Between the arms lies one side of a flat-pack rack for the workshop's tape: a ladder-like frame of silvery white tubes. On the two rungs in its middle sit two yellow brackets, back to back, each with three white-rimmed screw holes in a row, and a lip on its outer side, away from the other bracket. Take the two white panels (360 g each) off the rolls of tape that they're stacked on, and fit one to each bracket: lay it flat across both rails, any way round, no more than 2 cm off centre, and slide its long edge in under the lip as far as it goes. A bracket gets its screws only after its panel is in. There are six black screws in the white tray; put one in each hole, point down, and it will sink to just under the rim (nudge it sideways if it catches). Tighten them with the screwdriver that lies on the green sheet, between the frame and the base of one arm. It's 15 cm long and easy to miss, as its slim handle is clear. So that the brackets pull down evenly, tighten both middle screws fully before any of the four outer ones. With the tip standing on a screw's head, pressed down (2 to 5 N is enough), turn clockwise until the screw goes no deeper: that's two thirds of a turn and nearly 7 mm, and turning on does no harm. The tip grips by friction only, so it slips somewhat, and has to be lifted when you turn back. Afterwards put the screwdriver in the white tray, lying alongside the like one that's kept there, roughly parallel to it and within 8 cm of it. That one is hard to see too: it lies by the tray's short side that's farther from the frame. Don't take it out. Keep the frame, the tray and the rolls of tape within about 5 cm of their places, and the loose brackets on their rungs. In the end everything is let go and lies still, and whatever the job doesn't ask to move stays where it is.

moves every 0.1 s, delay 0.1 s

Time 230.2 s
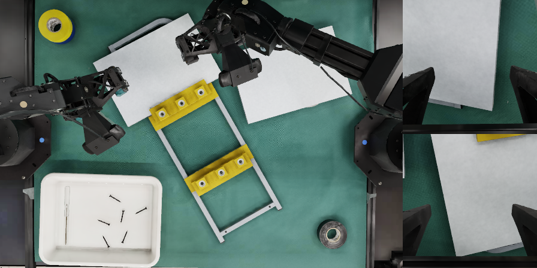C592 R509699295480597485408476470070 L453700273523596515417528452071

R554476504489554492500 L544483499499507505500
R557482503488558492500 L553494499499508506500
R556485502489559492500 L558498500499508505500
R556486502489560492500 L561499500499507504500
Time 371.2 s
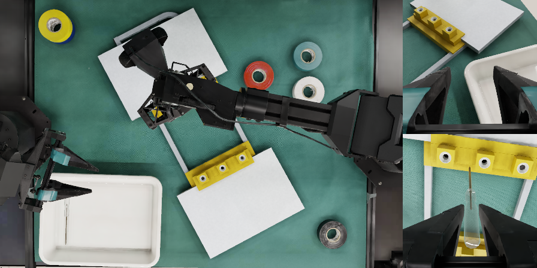C592 R494683265501600499570500572009 L450672225588538472470500405039

R517479517502442503491
R517480520501443503491
R516480519501442503491
R515482517500442503491
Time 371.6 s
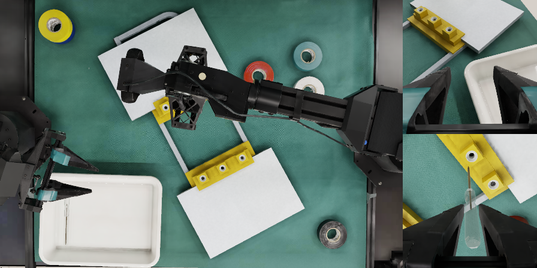C592 R500682268503600500508500600009 L450672225588538472470500405039

R514481515500441503491
R512482512499441504491
R510482511499441504491
R508483509499440504491
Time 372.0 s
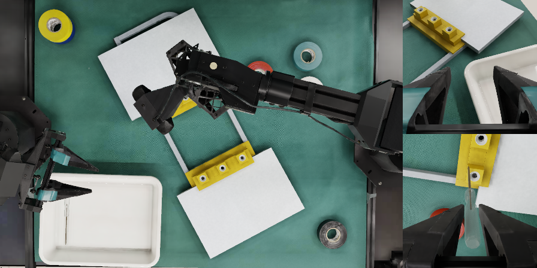C592 R506682272503600500434502575009 L450672225588538472470500405039

R507485509499440503491
R504486508499440504491
R503488507499439504491
R502490505499439504491
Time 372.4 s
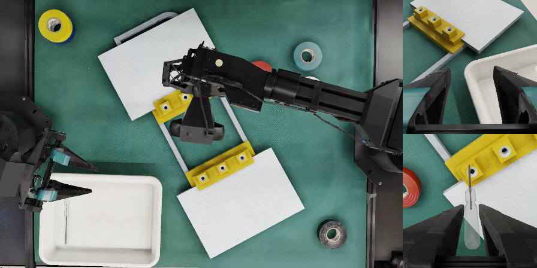C592 R507682274503600499400503503009 L450672225588538472470500405039

R501490506499440504491
R501492507499439504491
R501493507499439504491
R501494507500463504491
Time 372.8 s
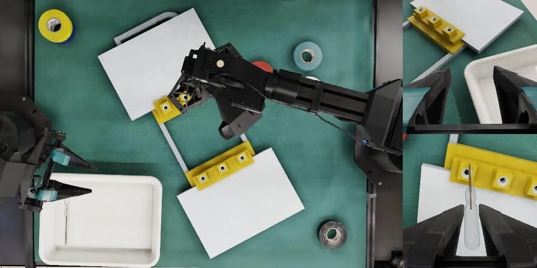C592 R507683275503600498430501428009 L450672225588538472470500405039

R500493507501487504491
R501492507501499503491
R501493507501501503491
R501492507501501503491
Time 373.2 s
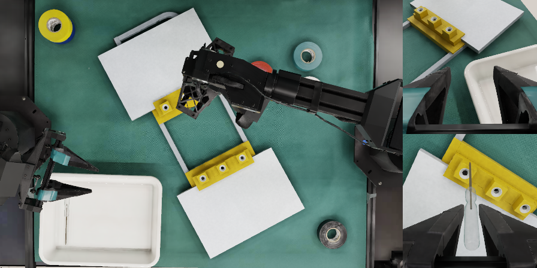C592 R506685275502600498448500414009 L450672225588538472470500405039

R501490507501501503491
R501489507501501503491
R501490507501501503491
R500489507501501503491
R501489507501501503491
R500489506501501503491
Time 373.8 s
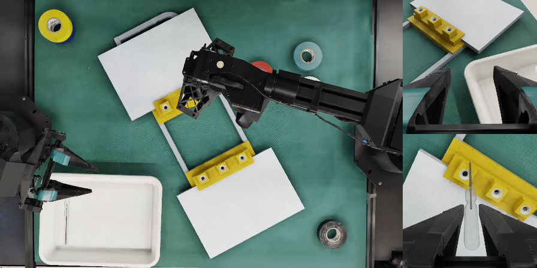C592 R507685275502600498448499414010 L450672225588538472470500405039

R501492505
R500495503
R500498502
hold
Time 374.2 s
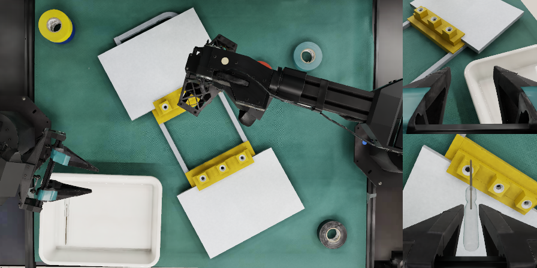C592 R507683276500600499448499415010 L450672225588538472470500405039

hold
R500493501
R500486500
R495487505
R491491507
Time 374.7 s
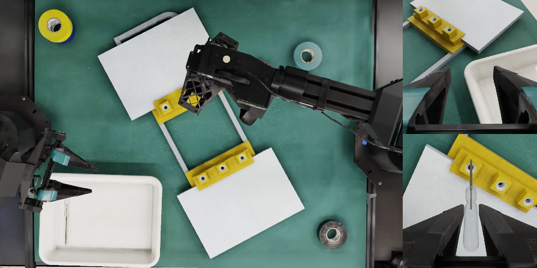C592 R507680278499600500447499415010 L450672225588538472470500405039

R491498504
R494507500
R496512496
R497514494
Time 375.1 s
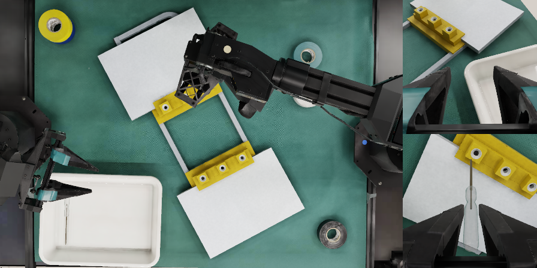C592 R505677280498600500447499415010 L450672225588538472470500405039

R497516495
R498518494
R500519494498499497491
R499519493498499497491
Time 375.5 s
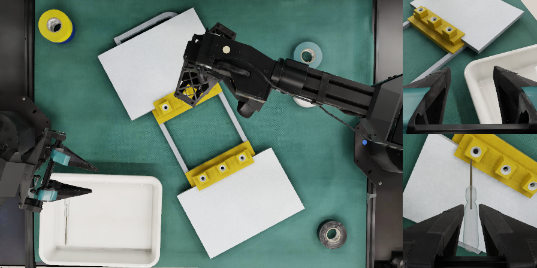C592 R505679281497600501447499415010 L450672225588538472470500405039

R500516494498499497491
R500514494499499497491
R500513493499499497491
R500512494498499497491
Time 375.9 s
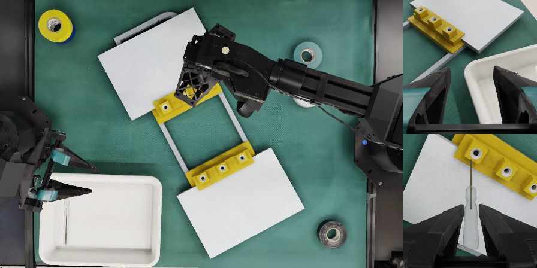C592 R505680281497600501447499415010 L450672225588538472470500405039

R499511494498499497491
R499511493498499497491
R499507494
R499506496
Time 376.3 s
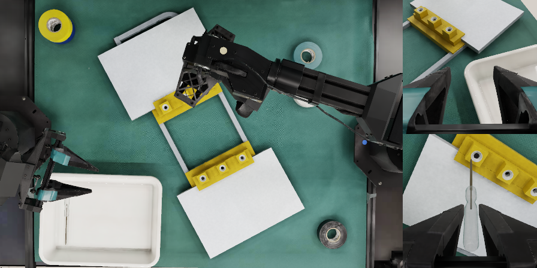C592 R505682281498600500447499415009 L450672225588538472470500405039

R499506495
R499498495
R499490495
R499490492
R498493488
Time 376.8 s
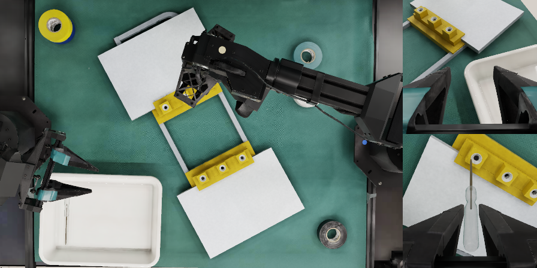C592 R505681280500600499447499415009 L450672225588538472470500405039

R497496489
R498498491
R498500494
R499503496
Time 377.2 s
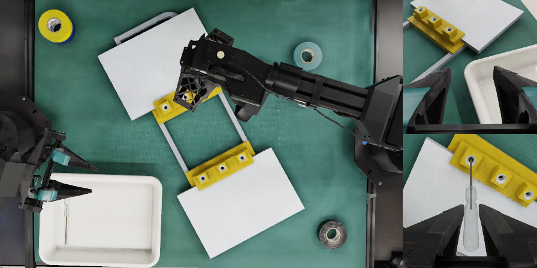C592 R505680278500600499448499415009 L450672225588538472470500405039

R500505496
R500505496
R500505496
R500504497
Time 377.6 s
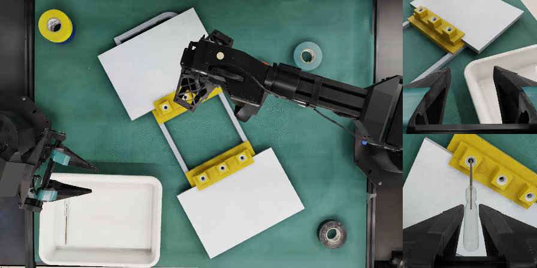C592 R505682278500600499448499415009 L450672225588538472470500405039

R500503496
R500502496
R500503496
R500503496
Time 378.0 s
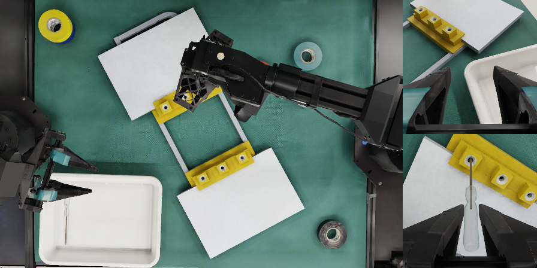C592 R505683278499600499448499415009 L450672225588538472470500405039

R500502495
R500503496
R500503496
R500502496
R501502496
R501502496
R503502495
R504502494
R506501493
R507501493
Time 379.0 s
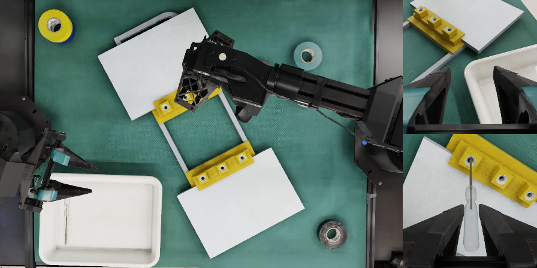C592 R505683278498600500447499415009 L450672225588538472470500405039

R508501492
R508501493
R505501494
R503501495
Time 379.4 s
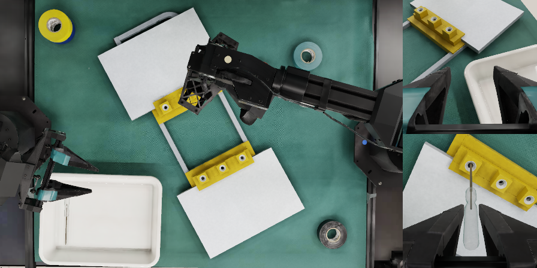C592 R507682277498600500447499415009 L450672225588538472470500405039

R502502496
R502502496
R502502496
R502502496
R502502495
R502502495
R502502496
R502501498
R502502500
R501502499500524499491
R501502499500548499491
R501503499500560499491
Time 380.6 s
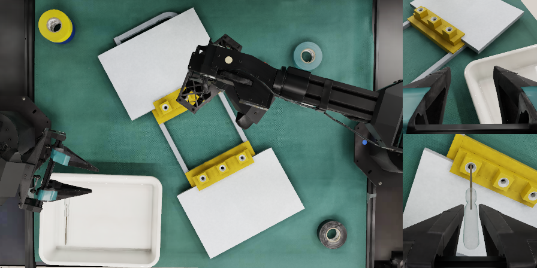C592 R507682277498600500432499427009 L450672225588538472470500405039

R501504498500561499491
R501505499500562499491
R501505499500562499491
R501505498500562499491
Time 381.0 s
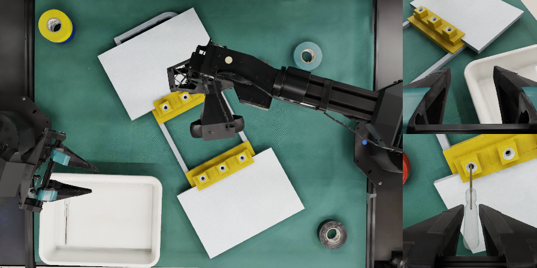C592 R509683276499600501401498510009 L450672225588538472470500405039

R501505499500563499491
R500505499500563499491
R500506498500562499491
R499505498500562499491
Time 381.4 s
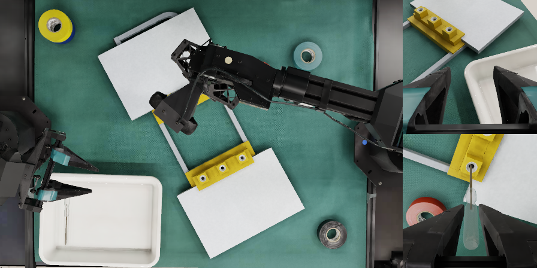C592 R509683275499600501433499574009 L450672225588538472470500405039

R499506499500562499491
R499506500500562499491
R499506500500563499491
R499505499500562499491
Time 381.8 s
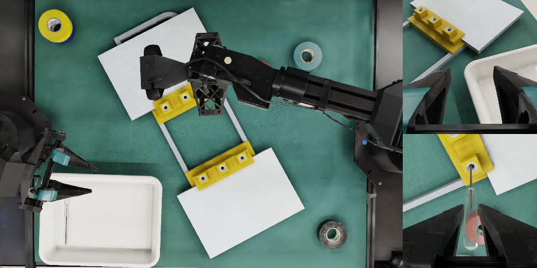C592 R508683274500600501509499600009 L450672225588538472470500405039

R500505500500562499491
R500505500501562499491
R500505501501563499491
R500505501501563499491
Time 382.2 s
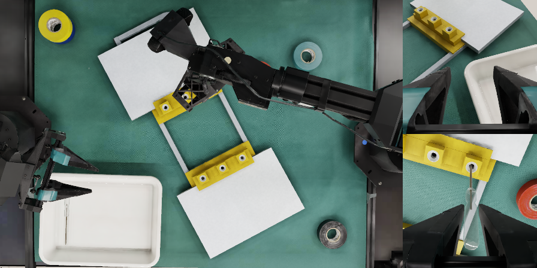C592 R507684274501600499585500552009 L450672225588538472470500405039

R500505501501562499491
R501506501500562499491
R501506501500562499491
R502506501501563499491
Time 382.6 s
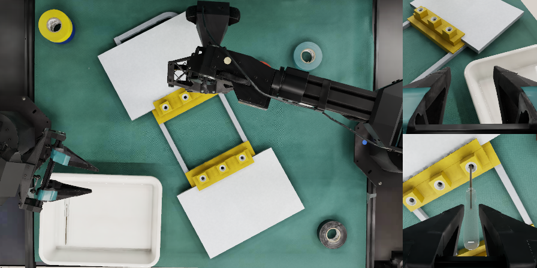C592 R506684275500600499596500473009 L450672225588538472470500405039

R502504503501563499491
R502503502501563499491
R502503501500562498491
R502503501500562498491
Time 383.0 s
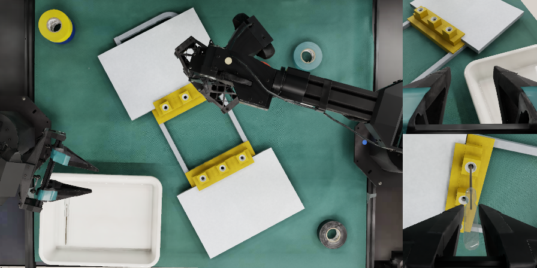C592 R506684276498600499544500410009 L450672225588538472470500405039

R502504501500562498491
R502504501500539498491
R502505501500516498491
R502505501500503499491
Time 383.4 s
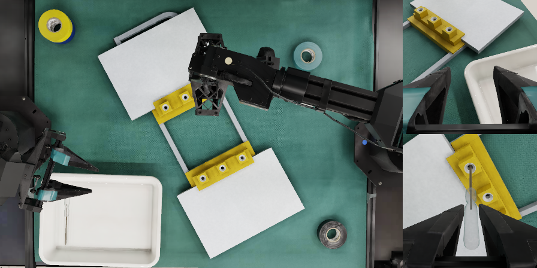C592 R506684277498600499493499400009 L450672225588538472470500405039

R502505501
R500500500500500500491
hold
hold
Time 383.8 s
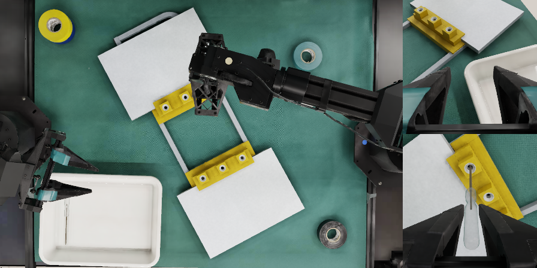C592 R506684277498600499492499400009 L450672225588538472470500405039

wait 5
R500490500
R500481500
R500478500500478500491
R499481502500456501491
R498486500500443502491
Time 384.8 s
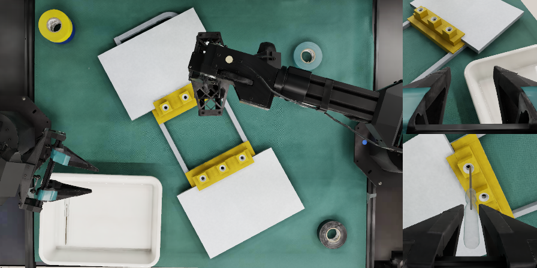C592 R507681276500600498509498400009 L450672225588538472470500405039

R498489499501441503491
R501492495501440503491
R504491491500439502491
R507490484500437502491
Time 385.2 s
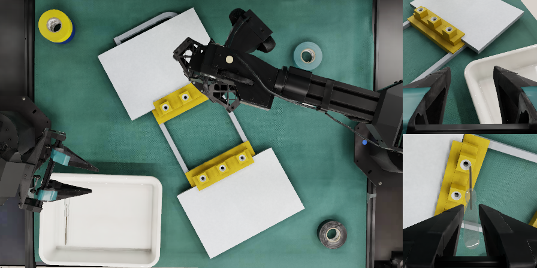C592 R507681274501600497576497435009 L450672225588538472470500405039

R509488479500436503491
R511489475501435503491
R512489473500434503491
R513489470500433503491
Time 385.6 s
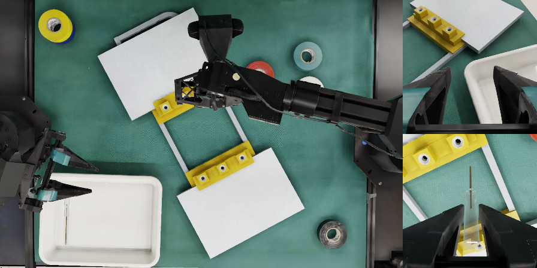C592 R511680264503600498597498524009 L450672225588538472470500405039

R514491470500433503491
R515490469500434503491
R515491468500433503491
R515492467500433503491
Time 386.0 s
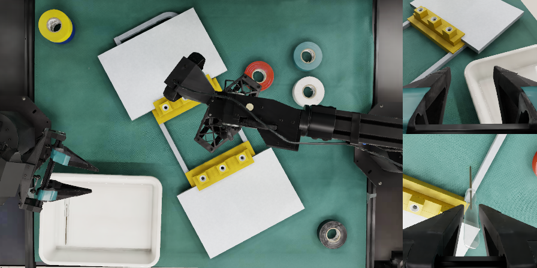C592 R517680254503600499553499585009 L450672225588538472470500405039

R515491468500433503491
R514492469499433502491
R513493470499433502491
R513494473499434502491
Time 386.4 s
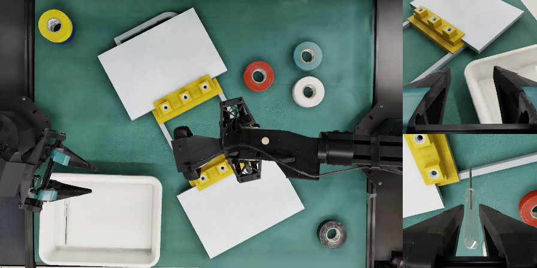C592 R524679242503600501459500591009 L450672225588538472470500405039

R511493475499435502491
R509494479499436502491
R508494482498437502491
R506495487498438501491
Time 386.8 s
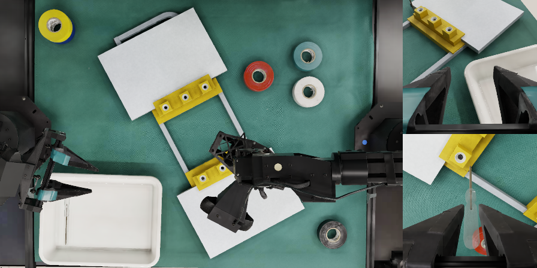C592 R529679235502600501404501529009 L450672225588538472470500405039

R504494491498439501491
R501497494498440501491
R500499497498441501491
R500501498498441501491
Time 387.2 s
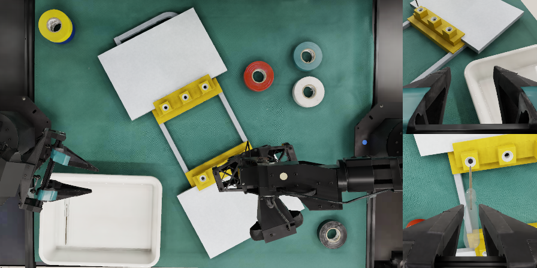C592 R529679234501600501408501461009 L450672225588538472470500405039

R500501498498441501491
R500501499498442501491
R500502499499442501491
R500502499499464501491
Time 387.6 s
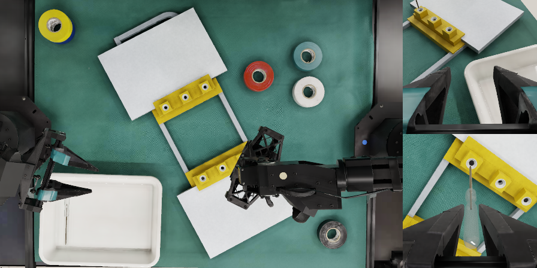C592 R528681234501600500461500408010 L450672225588538472470500405039

R500502500500486501491
R499503499500497501491
R500505499
R500503500
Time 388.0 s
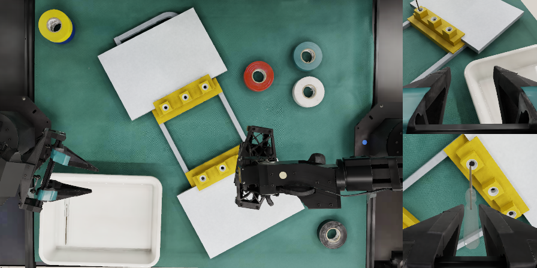C592 R528682234500600500481500402010 L450672225588538472470500405039

hold
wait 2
R502501499
R505502499
R504502498500523500491
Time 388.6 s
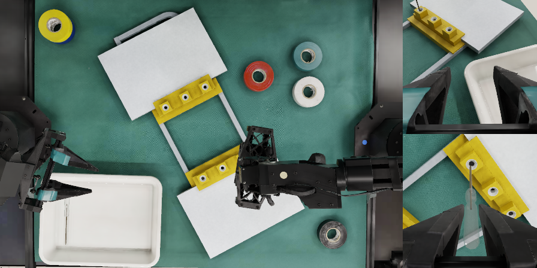C592 R528682234499600500481499402010 L450672225588538472470500405039

R503502498501546500491
R502503498501559500491
R502504498501562500491
R502504498500562499491
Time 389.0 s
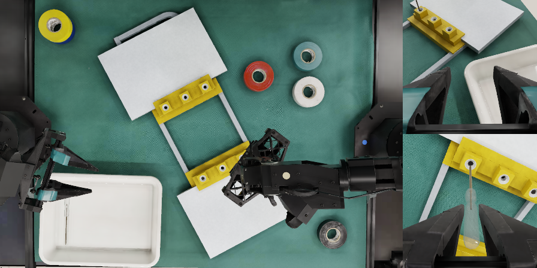C592 R529682234498600500430499428010 L450672225588538472470500405039

R502503498500562499491
R502504498500562499491
R501504499500563499491
R501504498500563499491
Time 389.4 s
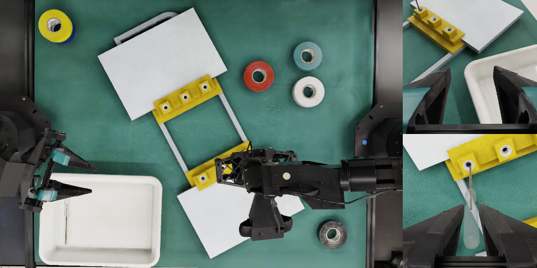C592 R530682233498600501400498503010 L450672225588538472470500405039

R501504498500563499491
R500504498500562499491
R500503497500563500491
R500503498500563500491
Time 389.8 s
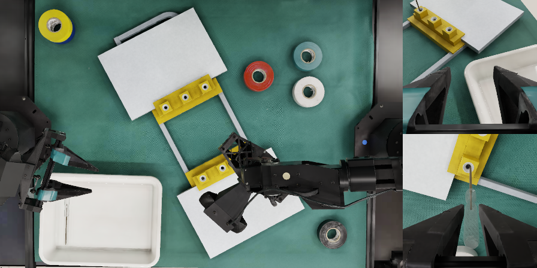C592 R530682232499600502435498576010 L450672225588538472470500405039

R499504498500562500491
R499505498500562500491
R499505499500562500491
R499505499500563500491
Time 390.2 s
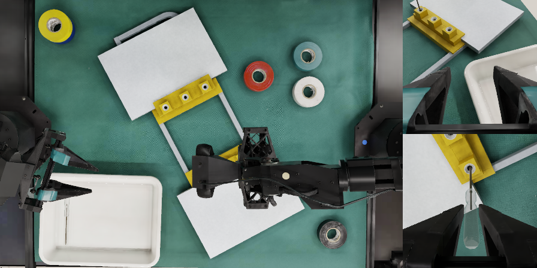C592 R530683231500600501512499599009 L450672225588538472470500405039

R499505499500563500491
R499505500500563500491
R499505500500563500491
R499504500500563500491
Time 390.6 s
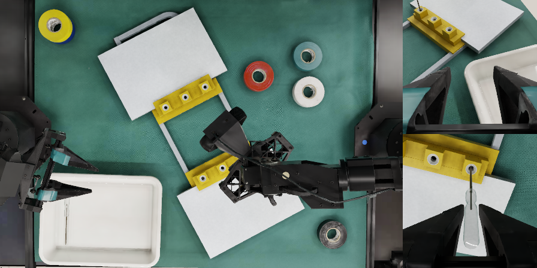C592 R529683231501600500587500550009 L450672225588538472470500405039

R499504500501562500491
R500503501501563499491
R500503500501563499491
R500504500501563500491
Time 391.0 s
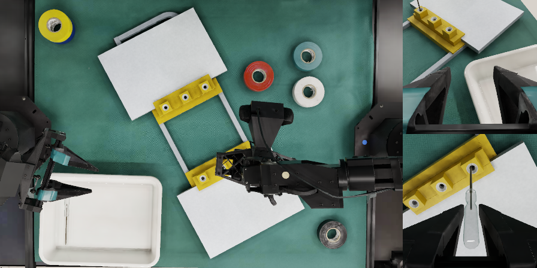C592 R528683232500600499598500479009 L450672225588538472470500405039

R500505500501562500491
R500505501501562500491
R500504500501562500491
R500504500500539499491
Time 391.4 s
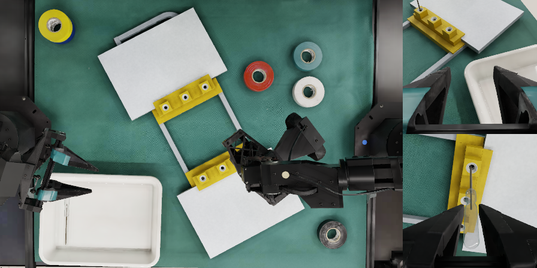C592 R528684233499600499550499414009 L450672225588538472470500405039

R500504499500514499491
R501505500
R501505501
R500500500500500500491
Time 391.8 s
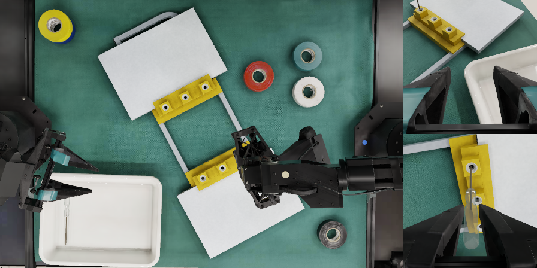C592 R528684233499600499530499405010 L450672225588538472470500405039

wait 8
R500490501
R500481501
R499478500500477501491
R497480500499453502491
R495485500499440502491
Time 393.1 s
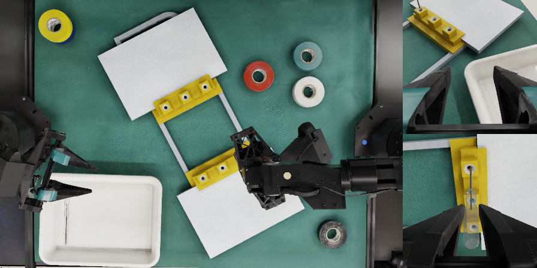C592 R529680233501600499555498417009 L450672225588538472470500405039

R494489500499438502491
R491491498499438502491
R488493497499437502491
R484495495499436502491
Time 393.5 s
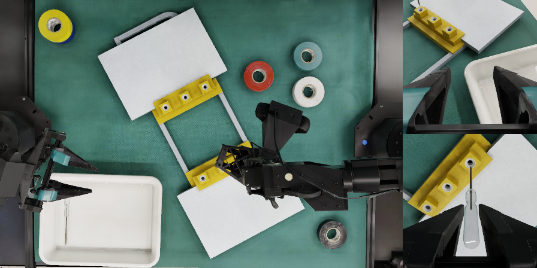C592 R527678231502600499599498485009 L450672225588538472470500405039

R482496493499437501491
R480496491499436501491
R479496490499436501491
R477496489499435502491
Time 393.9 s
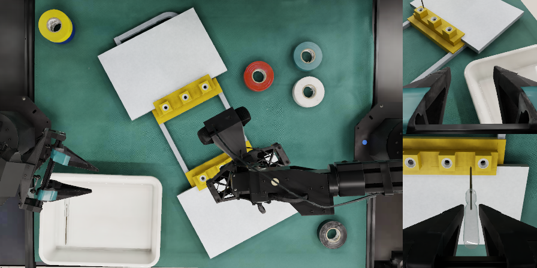C592 R524679228503600499583498555009 L450672225588538472470500405039

R476495489499436502491
R476496489499435502491
R475495489499435502491
R476495489499435502491
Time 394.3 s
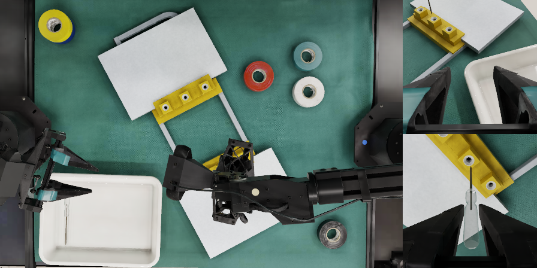C592 R517679224503600501502499600009 L450672225588538472470500405039

R476495488499436502491
R477494489499436502491
R479494490498436501491
R481494491498436502491
